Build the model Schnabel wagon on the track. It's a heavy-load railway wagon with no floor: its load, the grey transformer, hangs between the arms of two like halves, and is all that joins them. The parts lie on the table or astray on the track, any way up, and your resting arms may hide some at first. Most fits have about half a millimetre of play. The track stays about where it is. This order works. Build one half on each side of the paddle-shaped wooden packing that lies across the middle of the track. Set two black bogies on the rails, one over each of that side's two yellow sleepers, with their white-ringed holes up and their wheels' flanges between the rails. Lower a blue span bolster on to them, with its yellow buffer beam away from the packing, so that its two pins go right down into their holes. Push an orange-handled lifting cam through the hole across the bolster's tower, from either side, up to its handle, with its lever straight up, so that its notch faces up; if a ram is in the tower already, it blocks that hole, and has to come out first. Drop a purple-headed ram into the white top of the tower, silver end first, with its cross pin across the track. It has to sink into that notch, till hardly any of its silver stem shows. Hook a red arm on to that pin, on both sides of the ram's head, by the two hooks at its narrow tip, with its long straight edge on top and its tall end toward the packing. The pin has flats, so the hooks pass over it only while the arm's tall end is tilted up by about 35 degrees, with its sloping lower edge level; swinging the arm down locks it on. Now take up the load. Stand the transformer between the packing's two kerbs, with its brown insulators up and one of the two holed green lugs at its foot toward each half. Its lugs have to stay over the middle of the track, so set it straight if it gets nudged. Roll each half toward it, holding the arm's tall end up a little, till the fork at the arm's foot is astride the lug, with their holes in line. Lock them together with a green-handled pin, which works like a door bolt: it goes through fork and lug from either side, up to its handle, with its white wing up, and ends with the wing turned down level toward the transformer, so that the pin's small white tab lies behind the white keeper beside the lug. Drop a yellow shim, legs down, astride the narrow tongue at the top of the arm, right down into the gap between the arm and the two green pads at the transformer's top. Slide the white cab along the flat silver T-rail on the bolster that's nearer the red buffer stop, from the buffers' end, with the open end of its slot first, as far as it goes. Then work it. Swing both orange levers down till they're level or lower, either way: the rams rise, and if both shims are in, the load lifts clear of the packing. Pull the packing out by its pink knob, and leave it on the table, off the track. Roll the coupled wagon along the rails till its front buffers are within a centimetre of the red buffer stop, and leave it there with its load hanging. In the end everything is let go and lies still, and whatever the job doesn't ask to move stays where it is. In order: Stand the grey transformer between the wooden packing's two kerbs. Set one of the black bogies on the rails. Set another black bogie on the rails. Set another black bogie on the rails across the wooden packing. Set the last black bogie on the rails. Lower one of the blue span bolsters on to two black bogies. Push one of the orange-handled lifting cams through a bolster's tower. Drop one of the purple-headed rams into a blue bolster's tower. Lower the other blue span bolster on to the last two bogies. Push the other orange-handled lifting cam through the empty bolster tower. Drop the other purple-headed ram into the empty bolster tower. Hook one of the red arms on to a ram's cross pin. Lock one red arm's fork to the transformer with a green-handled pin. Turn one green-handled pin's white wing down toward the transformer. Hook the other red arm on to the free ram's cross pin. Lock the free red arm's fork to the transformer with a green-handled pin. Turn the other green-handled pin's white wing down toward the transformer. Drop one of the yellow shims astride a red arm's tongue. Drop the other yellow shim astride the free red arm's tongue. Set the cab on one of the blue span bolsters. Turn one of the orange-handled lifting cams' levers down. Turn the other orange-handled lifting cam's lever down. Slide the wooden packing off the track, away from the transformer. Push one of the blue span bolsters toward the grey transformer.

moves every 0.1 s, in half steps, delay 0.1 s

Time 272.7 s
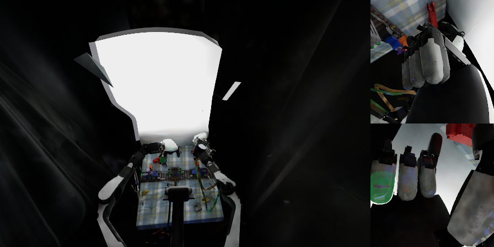C550 R519781428464593503488499401047 L470763399540577450571509570090

R497516499
R499510498
R500506500
hold
hold
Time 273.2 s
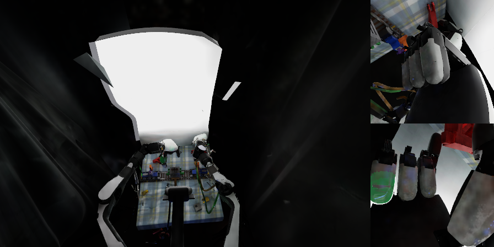C550 R519783428464593503489499401047 L470763399540577450571509570090

hold
hold
R499500498500500500462
R499500498500500500462
R500500500500500500475
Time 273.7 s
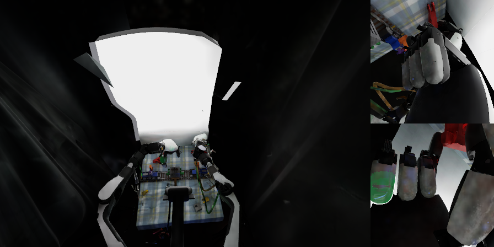C550 R518783428464593503489499401018 L470763399540577450571509570090

R501500502500500500492
R500500500500500500492
R502500499500500500492
hold
hold
